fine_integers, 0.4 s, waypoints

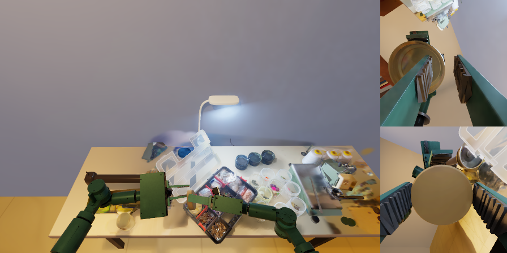R 333 -10 261, 24 96 -16, 34 -24 -91, 68. L 361 20 265, 11 -99 3, 90 11 43, 26. Base. Camera 58 -1 902, 71 1 -71, 1 -100 -1
33279,-989,26128,-17549,-1286,-4721,6835,36113,2004,26518,13015,9321,-7973,2623,0,0,0

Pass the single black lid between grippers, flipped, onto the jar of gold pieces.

33301,-1416,26081,-17569,-1256,-4721,6557,36073,2616,26364,13016,9319,-7991,6656,-1,-7,0
